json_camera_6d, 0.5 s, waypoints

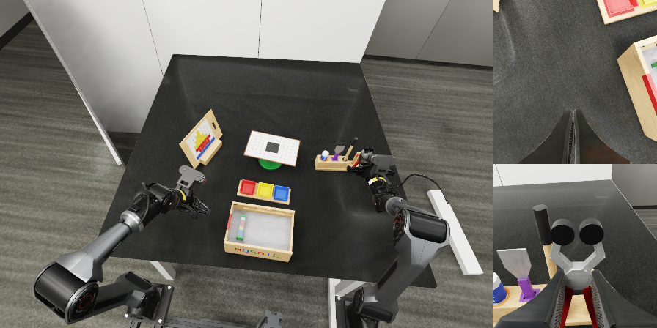R 445 -21 1053, 3 -63 77, 100 8 2, 22. L -165 119 898, 20 17 97, 89 39 -25, 0. Camera 999, 2 -57 -82
{"right": {"position": [0.445, -0.021, 1.053], "rotation": [0.071, -0.772, -0.632, 0.997, 0.077, 0.018], "gripper": 0.022}, "left": {"position": [-0.165, 0.119, 0.898], "rotation": [0.418, -0.906, 0.068, 0.886, 0.390, -0.251], "gripper": 0.000}}

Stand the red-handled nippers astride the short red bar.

{"right": {"position": [0.461, -0.037, 1.049], "rotation": [0.027, -0.707, -0.707, 0.999, 0.041, -0.003], "gripper": 0.000}, "left": {"position": [-0.165, 0.119, 0.898], "rotation": [0.418, -0.906, 0.068, 0.886, 0.390, -0.251], "gripper": 0.000}}
